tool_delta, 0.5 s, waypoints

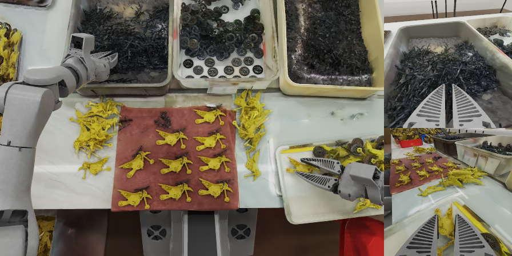R 351 799 118, -68 64 37, 49 2 87, 38. L -267 735 483, 18 69 70, 97 0 -25, 13. Camera 830, 0 95 30, 100 0 0

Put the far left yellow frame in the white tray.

R490506510498500499515 L510501484499499501502
